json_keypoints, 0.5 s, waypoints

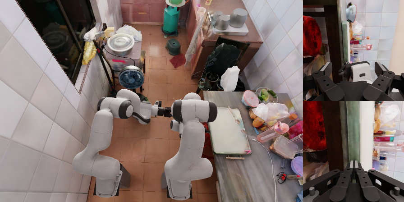R 331 -503 24, -1 -94 -33, -2 -33 94, 1. L 473 -247 57, -9 -100 1, -1 1 100, 85. Camera -131 -38 1259, 51 0 -86, 3 -100 2
{"right": {"points": [332.6, -390.0, 64.5, 331.1, -499.5, 14.3, 330.6, -506.7, 34.4]}, "left": {"points": [484.0, -128.0, 55.7, 472.6, -246.8, 109.6, 473.3, -248.2, 4.6]}}

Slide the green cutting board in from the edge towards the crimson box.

{"right": {"points": [332.4, -422.9, 69.7, 332.5, -532.1, 19.0, 332.6, -539.1, 38.2]}, "left": {"points": [484.1, -131.0, 58.7, 471.4, -250.4, 111.0, 471.1, -250.1, 6.0]}}
